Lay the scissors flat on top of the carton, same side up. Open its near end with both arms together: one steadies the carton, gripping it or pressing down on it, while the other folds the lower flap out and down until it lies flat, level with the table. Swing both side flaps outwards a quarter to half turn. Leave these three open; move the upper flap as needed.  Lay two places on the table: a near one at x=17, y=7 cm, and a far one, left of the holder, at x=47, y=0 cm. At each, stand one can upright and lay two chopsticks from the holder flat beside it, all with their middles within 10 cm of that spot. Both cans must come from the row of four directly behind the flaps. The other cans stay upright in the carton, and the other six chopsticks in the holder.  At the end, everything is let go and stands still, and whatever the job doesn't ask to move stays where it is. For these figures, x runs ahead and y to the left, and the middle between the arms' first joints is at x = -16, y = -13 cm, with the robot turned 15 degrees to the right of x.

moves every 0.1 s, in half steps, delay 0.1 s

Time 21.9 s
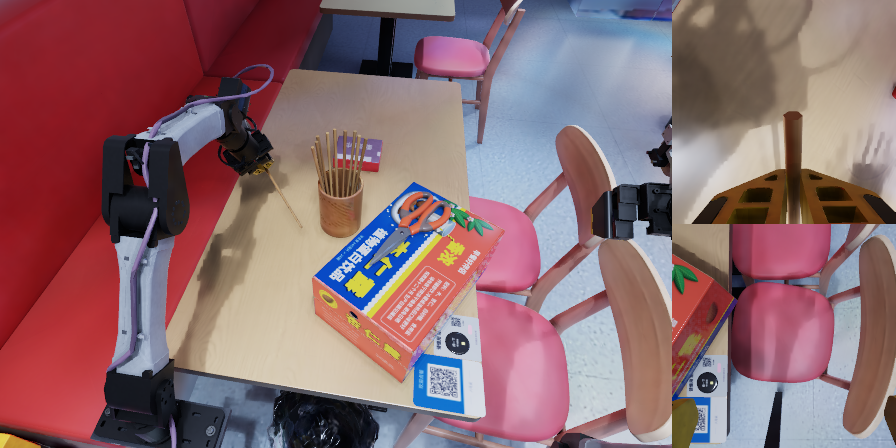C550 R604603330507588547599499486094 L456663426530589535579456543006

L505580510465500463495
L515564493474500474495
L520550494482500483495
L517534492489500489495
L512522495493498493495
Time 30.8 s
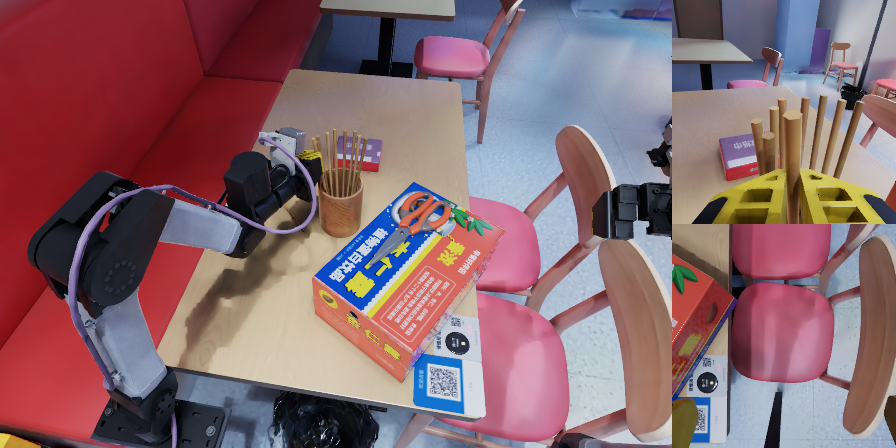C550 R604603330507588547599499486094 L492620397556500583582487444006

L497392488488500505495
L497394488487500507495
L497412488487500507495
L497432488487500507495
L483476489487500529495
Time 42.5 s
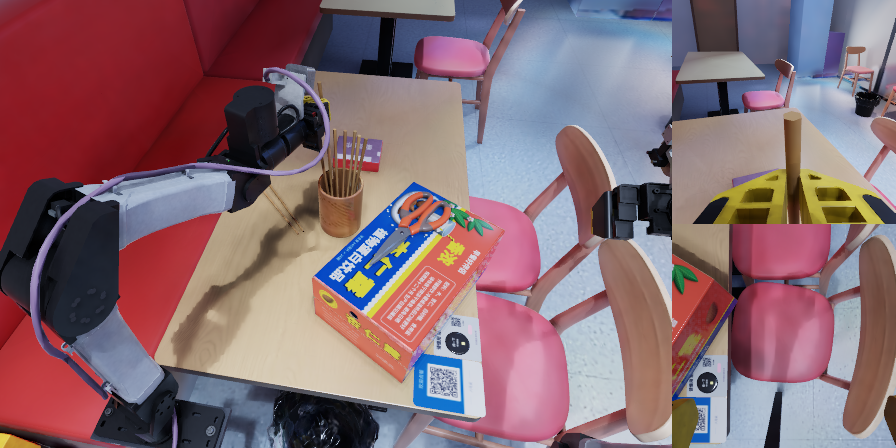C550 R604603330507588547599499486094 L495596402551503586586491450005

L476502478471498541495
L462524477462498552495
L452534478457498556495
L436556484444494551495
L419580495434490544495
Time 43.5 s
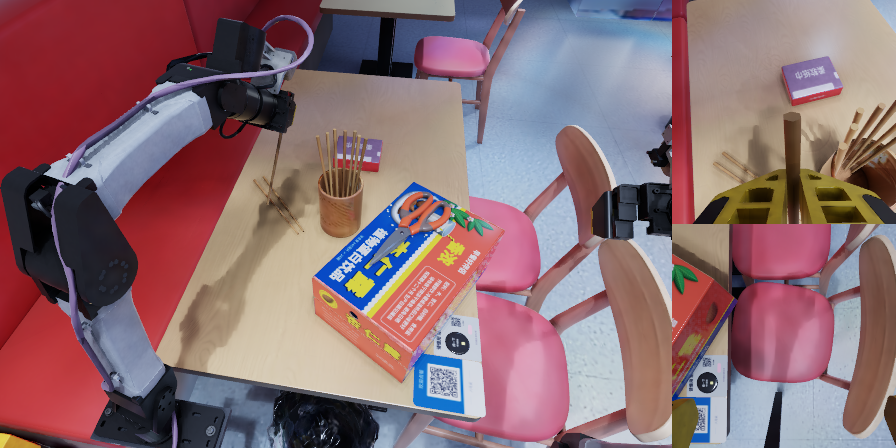C550 R604603330507588547599499486094 L473613402526570567593500463005

L400666394422486521495
L400666390423486519495
L402654392427486516495
L402652394427486516495
L404652394427486516495
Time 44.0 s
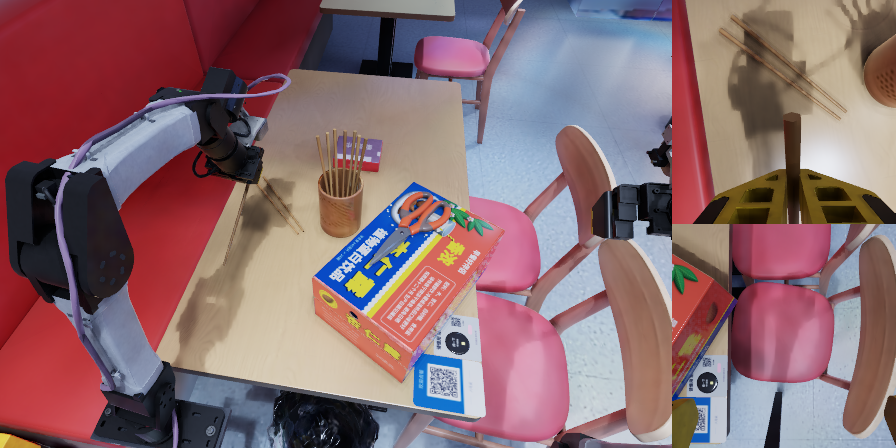C550 R604603330507588547599499486094 L454641387511593535597498475005

L408646394429488516495
L410640392431488516495
L430626412443492513495
L450614430453496512495
L476594452468500507495
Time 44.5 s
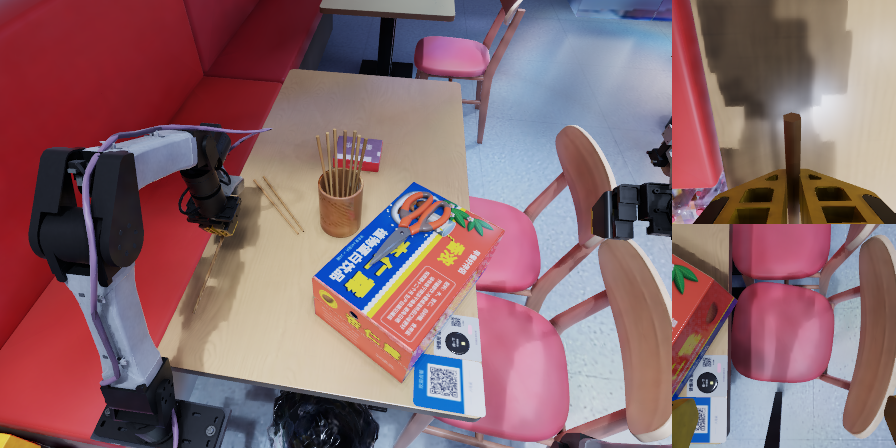C550 R604603330507588547599499486094 L440668375501600501599499485005

L491578471480502504495
L494558476486502503495
L494546478490502503495
L494530472488502503495
L493518468488500501495
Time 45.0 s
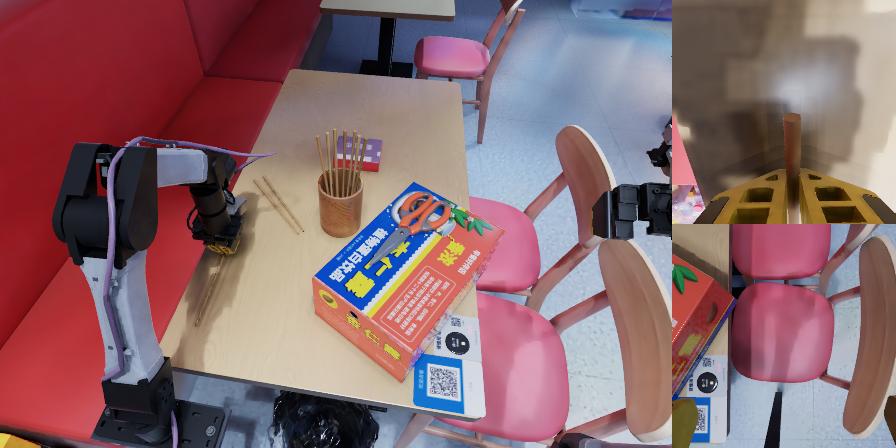C550 R604603330507588547599499486094 L439679375500600498599500485005

L493512466486500501495
L495510464486502501495
L495510464486502501514
L495510464486502501514
L495508468488502501511
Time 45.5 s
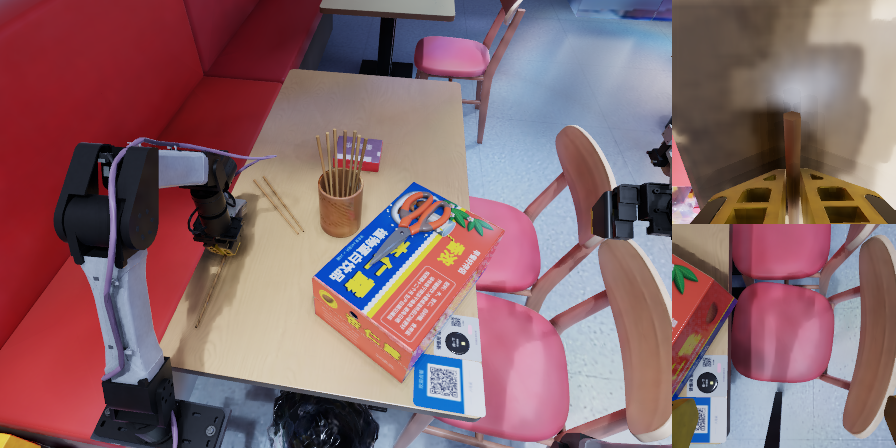C550 R604603330507588547599499486094 L439680374500600497599500485017

L496504478490502501500
L496502478490500501500
L496502478490500501500
L492476473492500501500
L489450467492500501500
L504416474504504496500
L519386490519508490500
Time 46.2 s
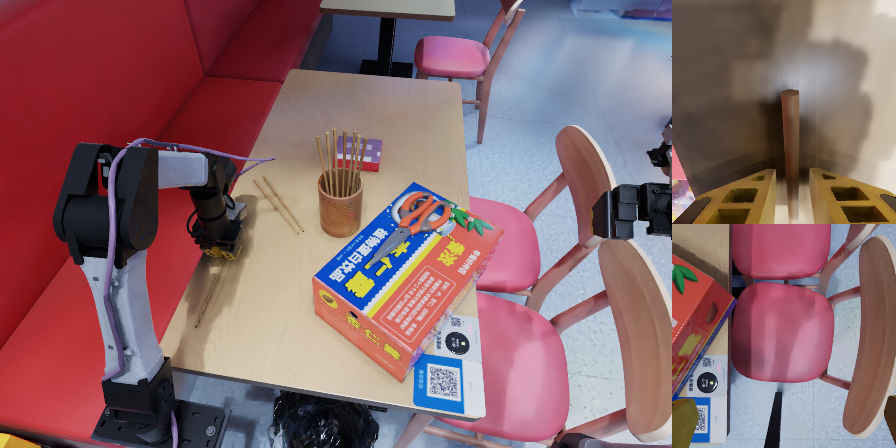C550 R604603330507588547599499486094 L439678372499600494599500484017

L554372519547514482506
L583378535562518474506
L609388547573524467507
L618390566581526463500
L618384580587524462506
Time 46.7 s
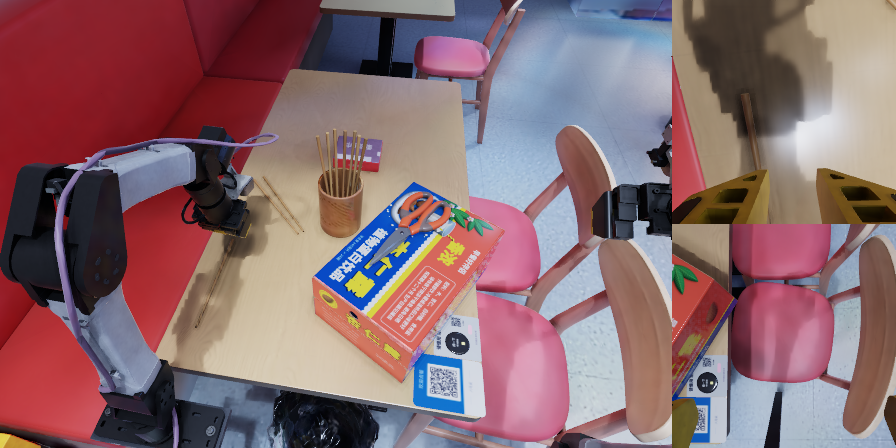C550 R604603330507588547599499486094 L452657376513595528596496472026

L620374588591524460500
L621366592595522457505
L621358592597522457500
L612354586595520457505
L608350581593520458500
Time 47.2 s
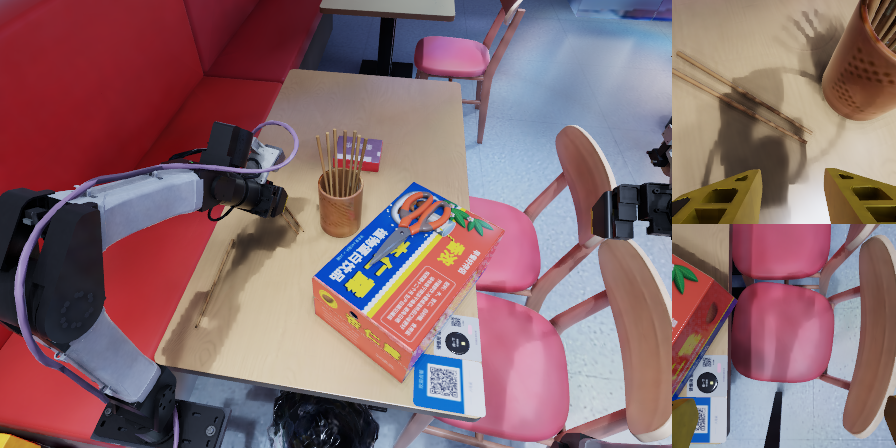C550 R604603330507588547599499486094 L473643388536568564589496454034

L586360567579516463500
L569378554565514468500
L543412536544510478500
L526440520529506485500
L517456509519504488500
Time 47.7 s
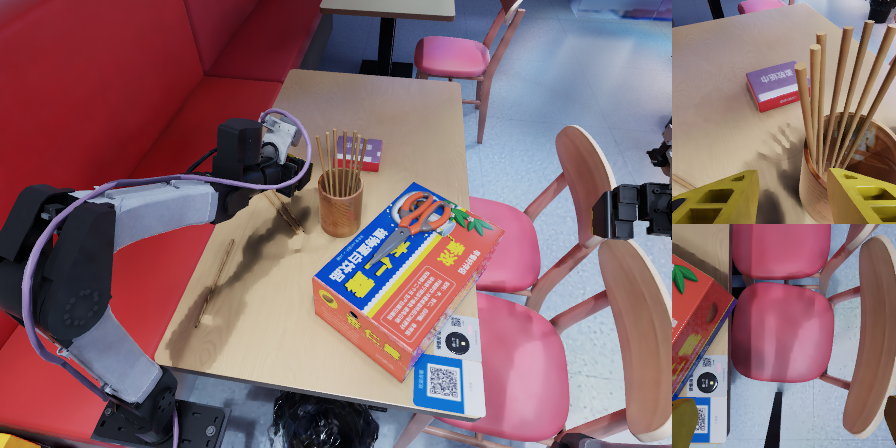C550 R604603330507588547599499486094 L483629397548539578585499448035

L512464505515504491500
L510470503511504493500
L510472503509504493500
L508476501508504495500
L506482501506502495500
